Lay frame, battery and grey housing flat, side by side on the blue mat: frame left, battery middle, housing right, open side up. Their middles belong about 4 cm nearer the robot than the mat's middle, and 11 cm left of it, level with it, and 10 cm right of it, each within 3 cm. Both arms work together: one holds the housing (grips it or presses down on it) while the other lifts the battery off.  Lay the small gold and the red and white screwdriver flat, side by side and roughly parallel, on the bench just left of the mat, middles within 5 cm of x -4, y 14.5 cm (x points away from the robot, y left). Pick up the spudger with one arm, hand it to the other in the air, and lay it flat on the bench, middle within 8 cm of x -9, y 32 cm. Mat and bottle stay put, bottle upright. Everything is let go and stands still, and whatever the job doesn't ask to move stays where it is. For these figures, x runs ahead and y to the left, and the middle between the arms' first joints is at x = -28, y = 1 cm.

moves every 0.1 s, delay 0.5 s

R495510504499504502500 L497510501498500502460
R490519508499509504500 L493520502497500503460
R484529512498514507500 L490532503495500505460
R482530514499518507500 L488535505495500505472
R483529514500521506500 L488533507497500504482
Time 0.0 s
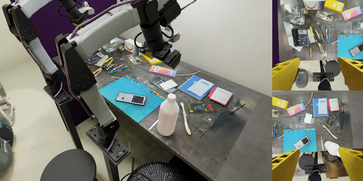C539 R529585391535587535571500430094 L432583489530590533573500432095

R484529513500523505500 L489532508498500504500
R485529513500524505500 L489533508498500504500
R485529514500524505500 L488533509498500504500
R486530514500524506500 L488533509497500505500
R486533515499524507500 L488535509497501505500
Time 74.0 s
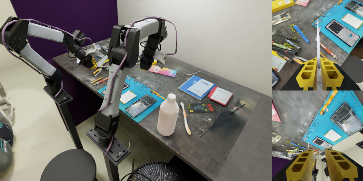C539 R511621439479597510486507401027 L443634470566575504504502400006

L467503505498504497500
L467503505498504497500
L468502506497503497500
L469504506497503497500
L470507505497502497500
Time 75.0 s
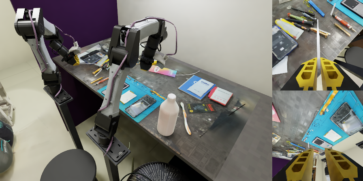C539 R511621439479597510486507401027 L409639488563578508509502400006

L500516491497501498500
L501518489496500498500
L502518487495500498500
L503515487495500498500
L503514487495500498500
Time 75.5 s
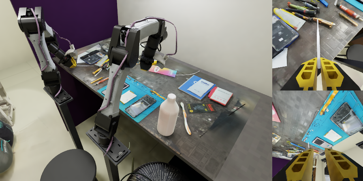C539 R511621439479597510486507401027 L403645490563577507508503400006

L503515486494500497500
L503516485494500497500
L503513485494500497500
L503509485494500497500
L503506486494499497500
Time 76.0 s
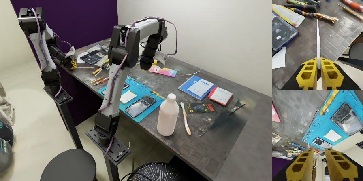C539 R512621439479597510486507401027 L403649491563577508508504400006

L504505485494499497500
L504505485494499497500
L504505484494499497500
L504504486494500497500
L503502491496500498500
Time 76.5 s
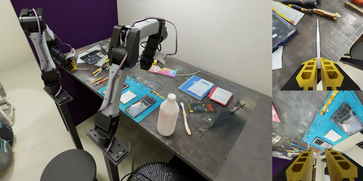C539 R512621439479597510486507401027 L403652491563577508507504400006

L503500494497500498500
L502499496
L502499497
L501499499
hold
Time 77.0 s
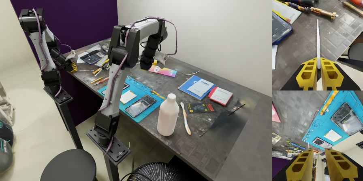C539 R512621439479597510486507401027 L403653489564577506508501400006

hold
hold
hold
hold
L500499501500500500516
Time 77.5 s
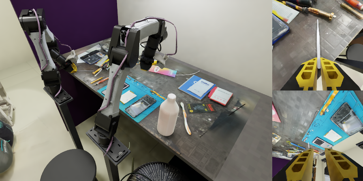C539 R512621439479597510486507401027 L403654487564577504508499400006

L500499501500500500516
L500499501500500500510
hold
hold
hold
hold
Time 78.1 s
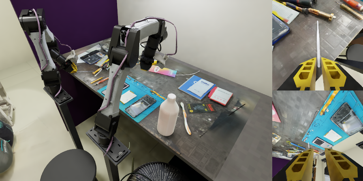C539 R512621439479597510486507401027 L403653487565576504508499400021

hold
L500488501
L500476501
L499464502
L500457501
L501456498
L502458494
L502471493
L502483493
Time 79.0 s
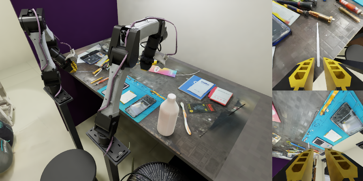C539 R512621439479597510486507401027 L403650487565576504508498400021

L502493494
L501496497
L500497499
L500497500
L500497501
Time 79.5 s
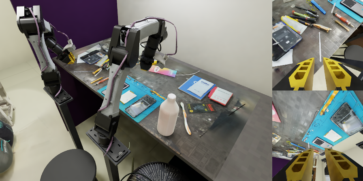C539 R512621439479597510486507401027 L403636488565576505508499400021

L500497501
hold
hold
hold
hold
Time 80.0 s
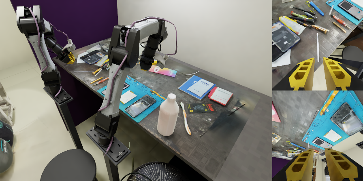C539 R512621439479597510486507401027 L403635487565576504508498400021

hold
hold
hold
hold
hold
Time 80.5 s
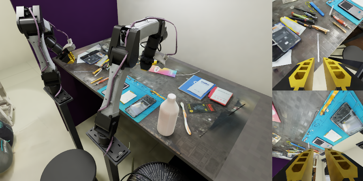C539 R512621439479597510486507401027 L403635487565576504508499400021

hold
hold
hold
hold
hold
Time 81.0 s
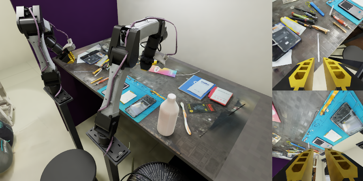C539 R512621439479597510486507401027 L403634488565576504508499400021

done
